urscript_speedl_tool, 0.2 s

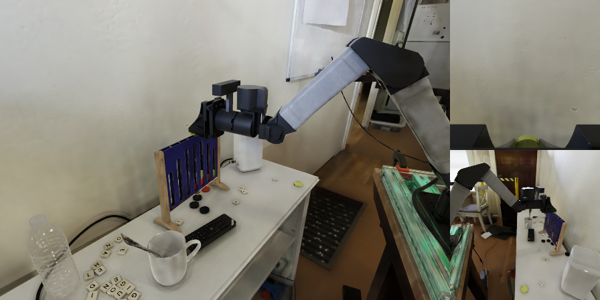R -87 230 662, -84 -1 54, 54 -1 84, 29. Camera 504, 0 41 91, 100 0 0

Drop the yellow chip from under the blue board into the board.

speedl(in_tool([0.000, 0.000, 0.000, 0.00, 0.00, 0.00]), a=5)
rq_move(179)
